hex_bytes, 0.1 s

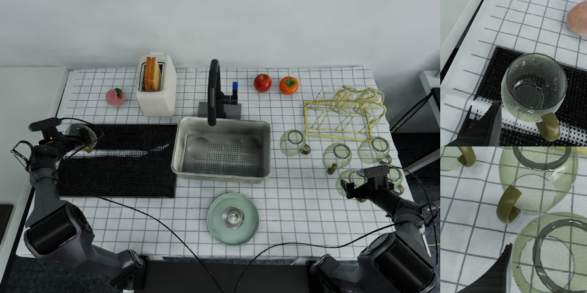R 441 854 268, -12 76 64, 98 0 18, 85. L -528 779 407, -18 72 67, 96 -3 29, 100. Camera 937, -2 91 42, 100 2 0

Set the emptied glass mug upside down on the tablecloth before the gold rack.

8008008008008008008DA8047FF8057F8807804000
